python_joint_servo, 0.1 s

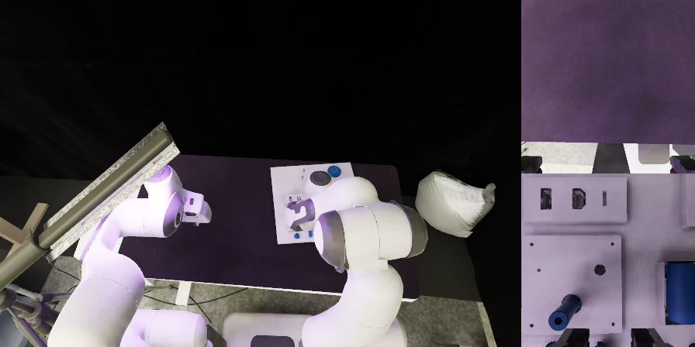R joints 2 13 3 -145 -5 159 50, 461 -210 87, 1 -2 -100, 7 -100 2, 27. L joints -1 -39 0 -159 1 120 46, 328 243 305, 0 1 -100, -5 -100 -1, 78. Camera -102 -42 1215, 56 3 -83, 2 -100 -3
right.servo_j([0.038, 0.233, 0.046, -2.530, -0.088, 2.778, 0.875])
right.gripper.move(0.027)
left.servo_j([-0.015, -0.678, -0.008, -2.767, 0.011, 2.087, 0.802])
left.gripper.move(0.078)

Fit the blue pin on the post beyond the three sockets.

right.servo_j([-0.060, 0.151, 0.041, -2.625, -0.028, 2.782, 0.707])
